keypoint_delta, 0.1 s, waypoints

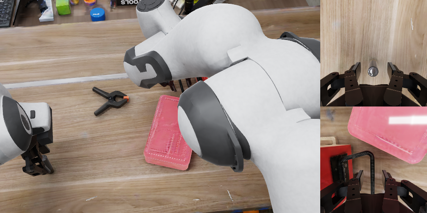R 62 836 672, 25 97 5, -95 26 -18, 35. L -292 812 409, 16 99 2, 20 -1 -98, 50. Camera 883, 0 82 58, 100 0 0

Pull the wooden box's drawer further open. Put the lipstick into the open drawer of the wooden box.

R501500500502499501493501499 L499497501499501495498501504
